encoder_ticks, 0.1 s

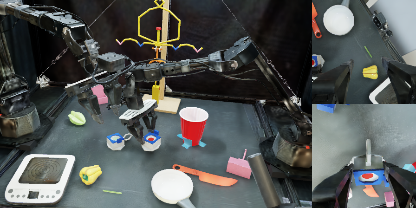R joints -2 41 -27 5 89 27, -16 11 59, -10 -23 -97, 88 -47 3, 45. L joints -26 -6 12 -3 54 6, -193 86 238, -25 -43 -87, -85 52 -1, 45. Camera -808 -98 618, 88 9 -47, 12 -99 4
2029,2512,1736,2109,3059,2355,45,1754,1980,2179,2019,2662,2113,45

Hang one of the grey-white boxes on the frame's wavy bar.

2051,2422,1786,2040,3058,2457,0,1754,1980,2179,2019,2662,2113,45
